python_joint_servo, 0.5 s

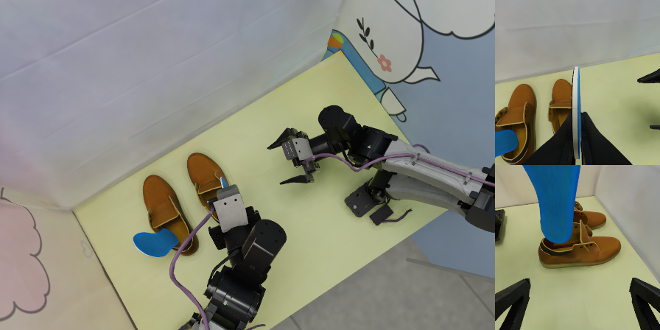R joints 21 58 31 -8 -45 -25, 221 -95 196, 28 87 -40, 95 -31 -1, 89. L joints -66 73 78 -56 -35 -36, 215 59 313, 74 -25 -63, -30 -95 3, 4. Camera 160 53 1051, 13 -10 -99, -60 -80 0
right.servo_j([0.373, 1.011, 0.547, -0.138, -0.783, -0.443])
right.gripper.move(0.089)
left.servo_j([-1.159, 1.268, 1.367, -0.970, -0.609, -0.633])
left.gripper.move(0.004)

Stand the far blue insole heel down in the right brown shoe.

right.servo_j([0.366, 1.012, 0.550, -0.145, -0.796, -0.446])
left.servo_j([-1.182, 1.285, 1.401, -1.041, -0.692, -0.612])
left.gripper.move(0.000)
